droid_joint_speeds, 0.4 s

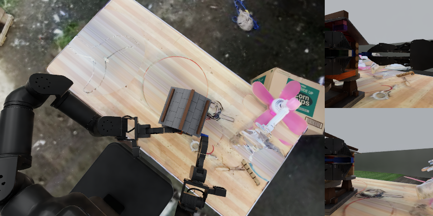R joints 23 -28 12 -119 -109 -3 7, 466 -145 130, 91 42 0, 0 1 -100, 13. L joints -75 49 -124 -122 -20 34 35, 429 -29 132, 66 -75 1, 1 0 -100, 14. Camera 342 -12 985, 14 11 -98, 62 -78 0

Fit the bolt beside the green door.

[0.00, 0.04, 0.04, -0.02, 0.06, -0.03, -0.02, 1.00, 0.00, 0.00, 0.00, 0.00, 0.00, 0.00, 0.00, 1.00]
